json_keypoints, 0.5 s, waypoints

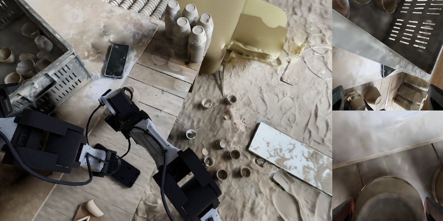R 169 307 21, 10 60 -79, 99 -17 -1, 71. L 16 502 216, 69 28 -67, 61 28 74, 88. Camera 48 13 785, 28 17 -94, 53 -85 0
{"right": {"points": [157.6, 234.9, 116.1, 124.8, 315.0, 21.4, 214.2, 299.5, 20.7]}, "left": {"points": [-66.7, 468.3, 296.6, 48.5, 517.3, 256.1, -17.5, 487.4, 176.1]}}

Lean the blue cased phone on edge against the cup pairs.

{"right": {"points": [155.3, 234.4, 118.0, 118.6, 315.2, 23.4, 215.7, 298.3, 22.7]}, "left": {"points": [-62.2, 466.6, 297.5, 53.7, 514.1, 256.7, -13.6, 485.4, 176.6]}}
